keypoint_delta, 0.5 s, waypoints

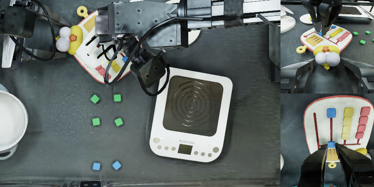R 33 844 110, -4 100 1, -75 -3 -66, 13. L -58 864 105, 87 47 -15, -14 -5 -99, 52. Camera 884, 11 99 0, 99 -11 0

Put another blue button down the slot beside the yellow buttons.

R510500489491500492510500508 L500500500505502538494499463
